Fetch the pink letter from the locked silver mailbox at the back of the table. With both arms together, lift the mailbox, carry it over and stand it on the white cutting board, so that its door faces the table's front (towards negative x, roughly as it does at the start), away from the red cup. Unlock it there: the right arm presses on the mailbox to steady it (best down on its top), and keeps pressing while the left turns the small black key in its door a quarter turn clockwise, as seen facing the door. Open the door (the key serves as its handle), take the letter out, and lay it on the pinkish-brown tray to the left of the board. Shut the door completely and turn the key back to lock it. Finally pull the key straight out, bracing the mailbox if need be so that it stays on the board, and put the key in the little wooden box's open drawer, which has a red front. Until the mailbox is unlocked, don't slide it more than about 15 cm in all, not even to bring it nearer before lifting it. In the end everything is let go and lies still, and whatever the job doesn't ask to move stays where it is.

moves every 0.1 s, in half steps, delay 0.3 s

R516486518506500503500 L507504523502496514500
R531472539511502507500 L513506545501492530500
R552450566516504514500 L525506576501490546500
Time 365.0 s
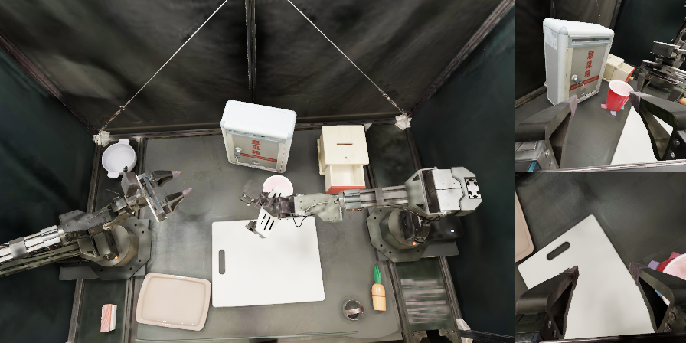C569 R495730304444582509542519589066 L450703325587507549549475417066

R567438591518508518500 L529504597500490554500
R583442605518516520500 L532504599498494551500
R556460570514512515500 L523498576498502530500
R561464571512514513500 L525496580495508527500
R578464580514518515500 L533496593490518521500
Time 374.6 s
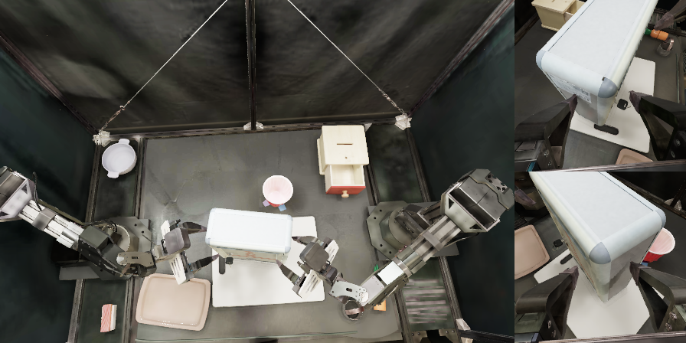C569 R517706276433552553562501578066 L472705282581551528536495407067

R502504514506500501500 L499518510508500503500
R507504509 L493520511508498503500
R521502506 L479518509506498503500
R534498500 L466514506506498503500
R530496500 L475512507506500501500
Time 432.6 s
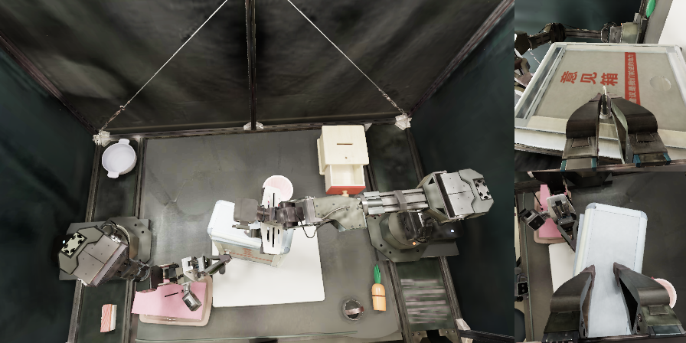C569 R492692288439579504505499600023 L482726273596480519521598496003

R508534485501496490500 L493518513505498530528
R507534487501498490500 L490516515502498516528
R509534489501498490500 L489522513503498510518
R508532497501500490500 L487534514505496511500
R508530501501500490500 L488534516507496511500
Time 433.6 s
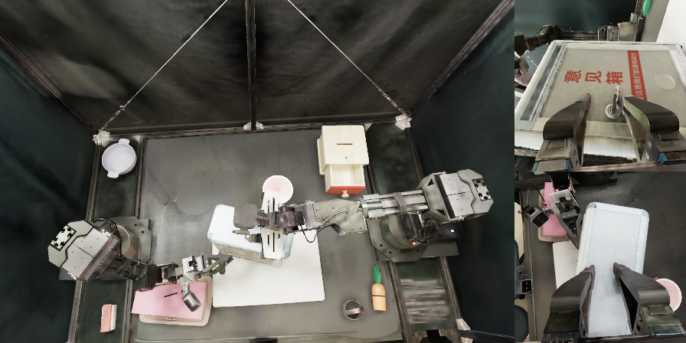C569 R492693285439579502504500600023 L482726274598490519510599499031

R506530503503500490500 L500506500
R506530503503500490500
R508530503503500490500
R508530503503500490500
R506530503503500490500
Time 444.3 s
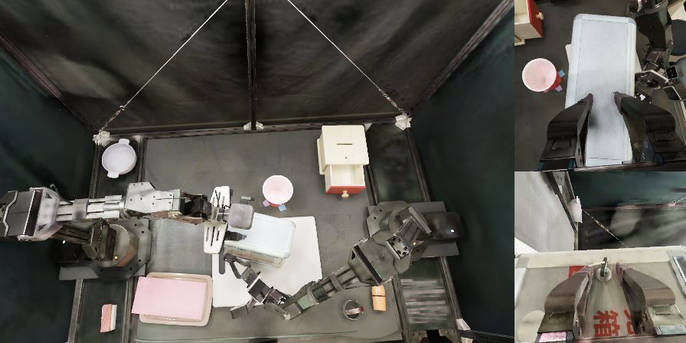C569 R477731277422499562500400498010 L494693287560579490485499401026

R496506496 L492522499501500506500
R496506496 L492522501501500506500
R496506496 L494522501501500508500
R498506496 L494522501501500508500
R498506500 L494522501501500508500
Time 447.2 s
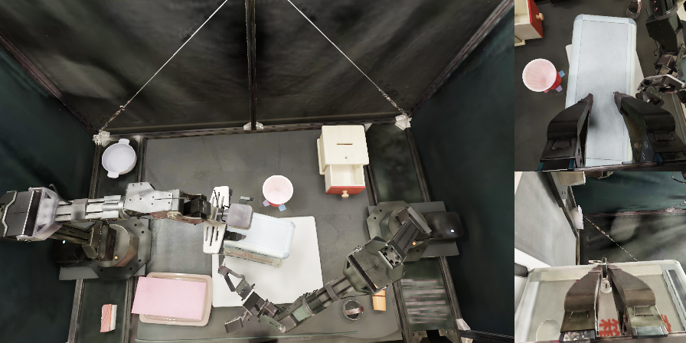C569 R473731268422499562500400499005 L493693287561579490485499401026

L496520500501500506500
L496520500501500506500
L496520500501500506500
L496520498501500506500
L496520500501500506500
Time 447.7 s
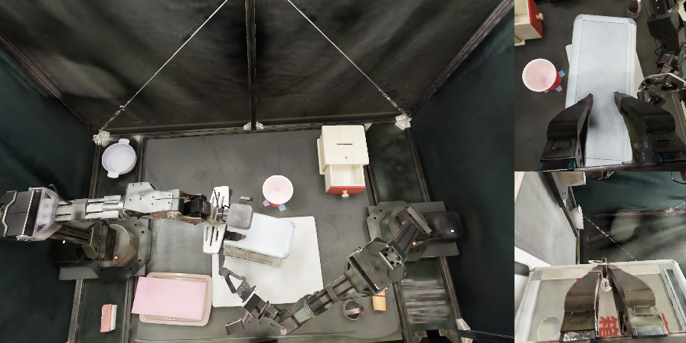C569 R474731267421499562500400498005 L493693288561579490485499401026

L494520499501502508500
L496520500501500506500
R527498489498502484496 L496496498501500506500
R552494476496504468496 L498472500501500506500
R585486456492502451496 L488456499501500506500
R606482441487498441496 L479440496
R628490439486488431496 L453440495500500496515
R642496439485482423496 L431442492499500494514
R655498452487472419497 L412452492499500494521
R665498465486464415496 L406472489500500496514
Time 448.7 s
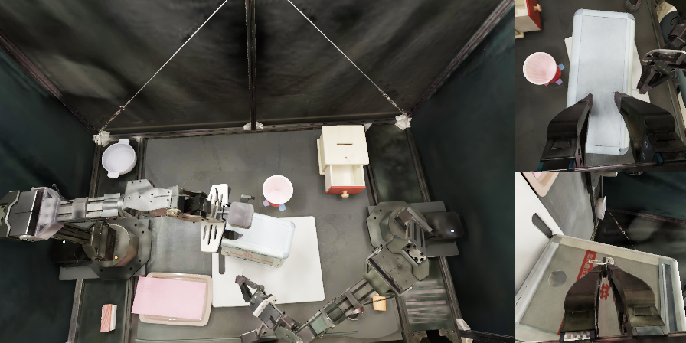C569 R492732259428531562461408500005 L489689288555583490485499401033

R668498511484458411497 L404482489500500498520
R669496547481454410497 L404486489500500498514
R645494602479464420496 L438490489498502498507
R621496643476478430497 L473496491
R600500666471496445497 L493500493
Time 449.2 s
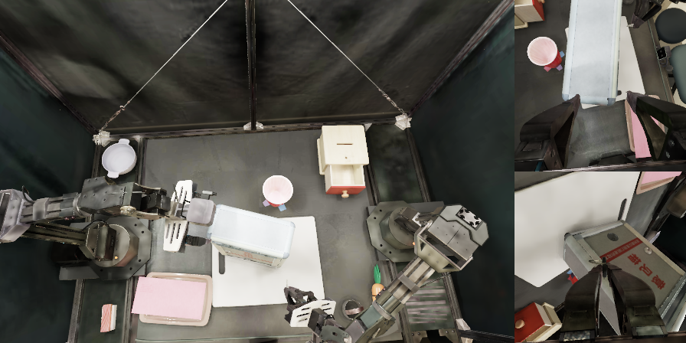C569 R528730255451578540413454483005 L469682287557582491486499401065

R590504669468504453497 L497500494
R583508663466512466497 L500498496
R581510660465516474497 L500498496
R573516646466518486497 L500498496
R568520635467520494497
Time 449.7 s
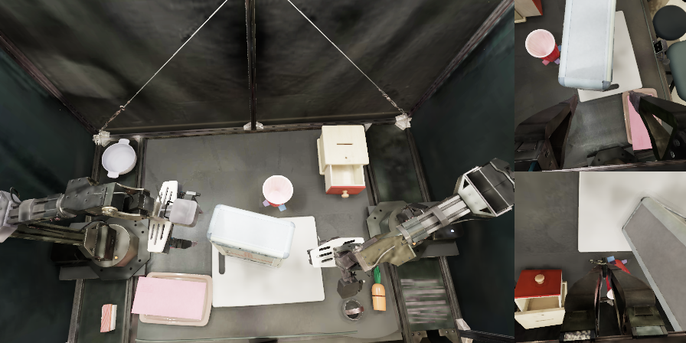C569 R551727290486597519403490479004 L466682287557581490485499401066

R561524626474520503497
R557528622479518509497
R551530607487514510497
R547530593491514509497
R543528576495512509497
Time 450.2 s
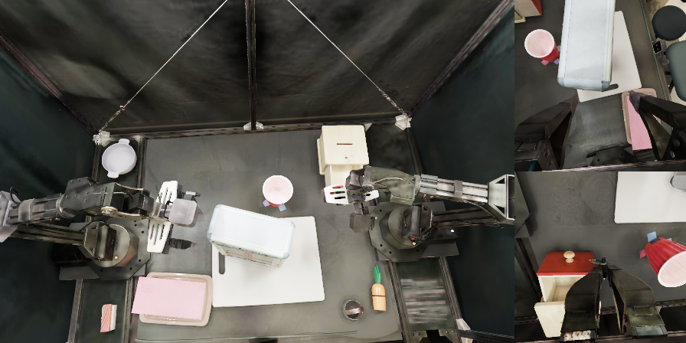C569 R566729324488599499401488492004 L466682286557581490485498401066

R544530569497510508497
R539526554497508506497
R531526541496508504497
R518524520494506501497
R507520505494504499497
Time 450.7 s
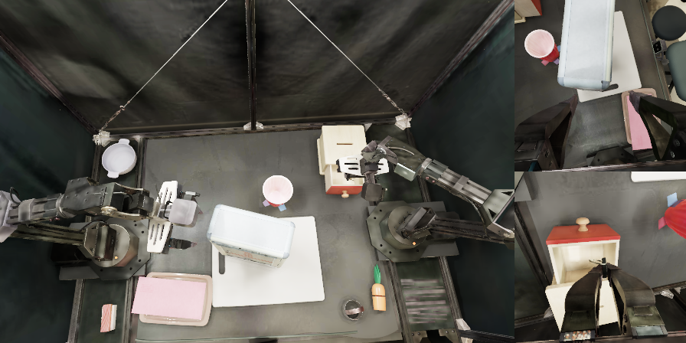C569 R575732340481598501402481497004 L466682286557581490485498401066

R502518498494502499497
R502518496492502499497
R500518496494502499497
R500518496494502499497
R502512498
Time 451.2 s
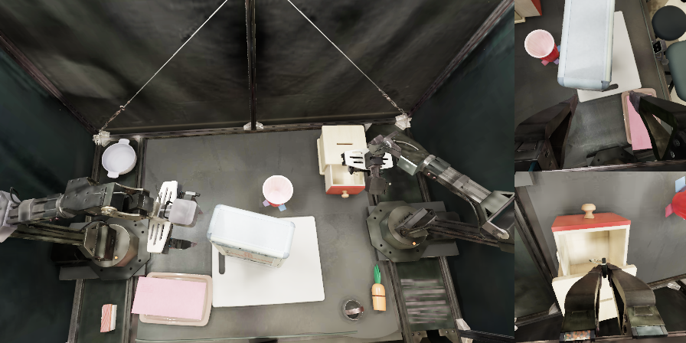C569 R577732342480598501402480499005 L466682286557581490485498401066

R500508498
hold
hold
hold
hold
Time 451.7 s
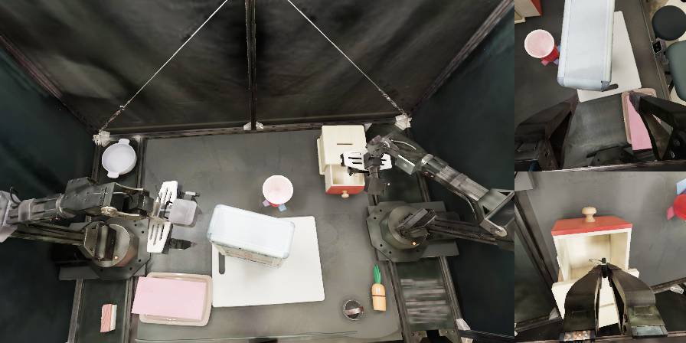C569 R577735342480598499402480500005 L466682286557581490485498401066

hold
R498524500
R496548496500502500497
R493562495
R491566495500502500497
R490566497
R488566499
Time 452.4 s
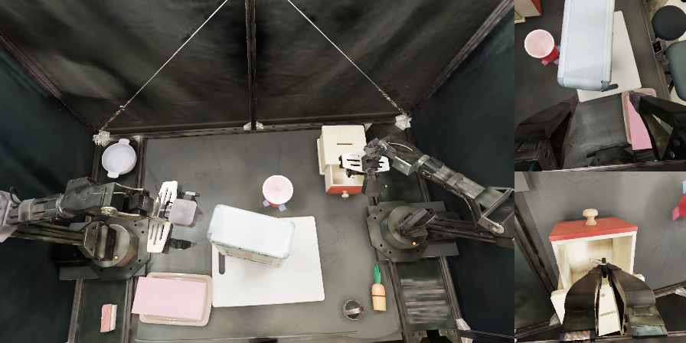C569 R577741342480598499402480502005 L466682286557581490485498401066

R488566503
R488566503
R492552501
R494536497
R495520495500498500517
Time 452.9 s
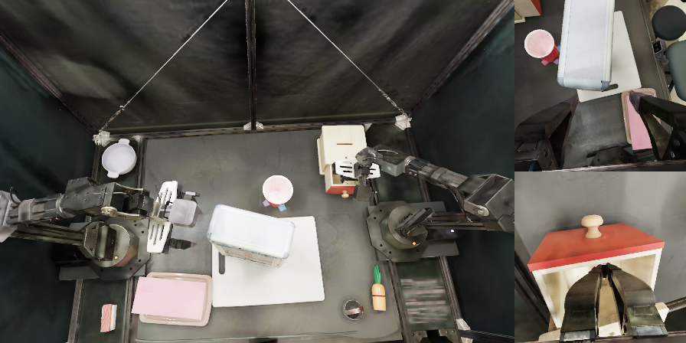C569 R575757343480598499402480503005 L466682286557581490485498401066

R495508495500498500517
R495502495500498500513
R497500494
R495500495
R497500494
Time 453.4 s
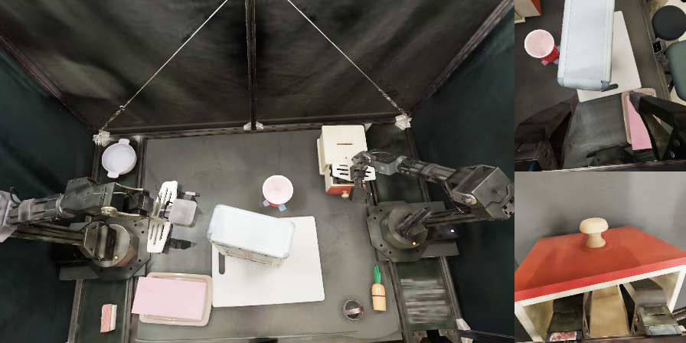C569 R575761343480598499402480504021 L466682286557581490485498401066

R498500496
hold
hold
hold
hold
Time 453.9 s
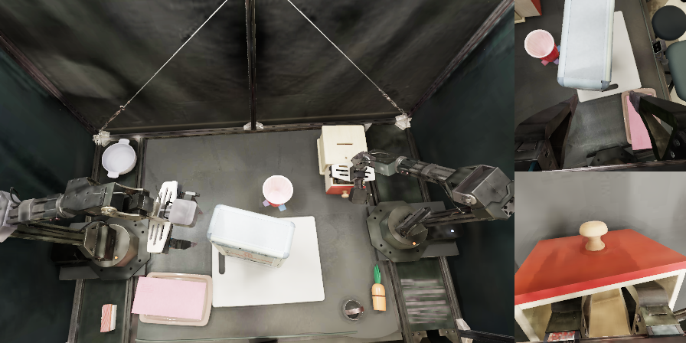C569 R575761342480598499402480502021 L466682286557581490485498401066

R500484500
R502468500
R504442500
R504420502
R502408504502500502509
R504406504502500502509
R506406515502502502523
R507406525502504502519
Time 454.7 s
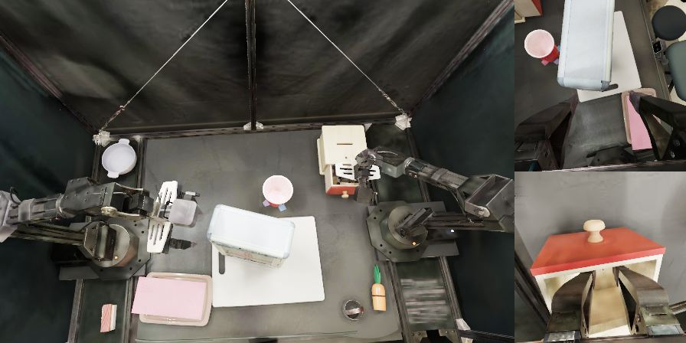C569 R576748340481598498402481501027 L466682286557581490485498401066

R506416550502504500527
R506424566502504500519
R505428578502504502510
R505432580
R505454556
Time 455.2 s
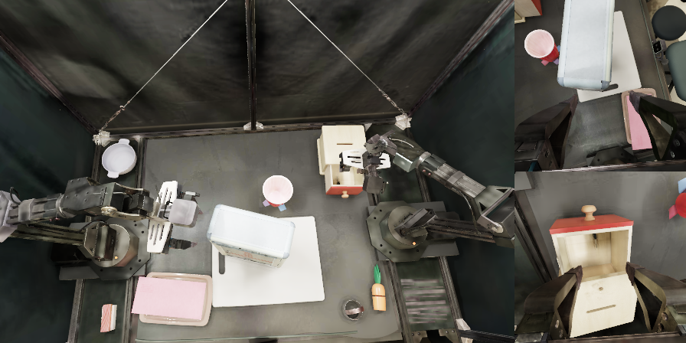C569 R577732345481598498402481501065 L466682286557581490485498401066

R501474530
R500486516
R499490512
R499490512
R497490512
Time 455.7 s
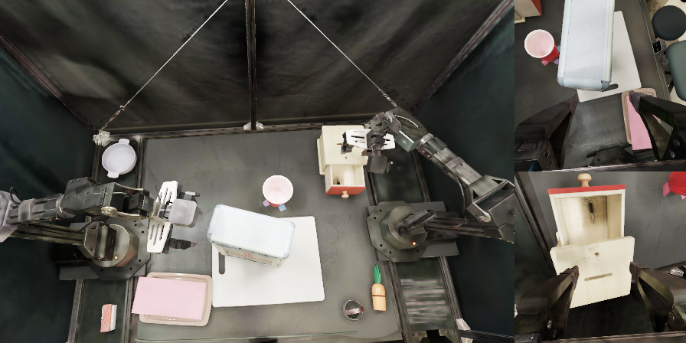C569 R578725354481598498402481503065 L466682286557581490485498401066

R499494510
R501496506
hold
hold
hold
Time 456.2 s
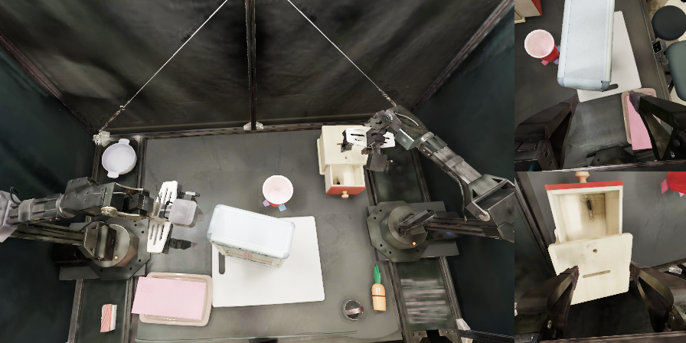C569 R578724355480598498402480503065 L466682286557581490485498401066

hold
hold
hold
hold
hold
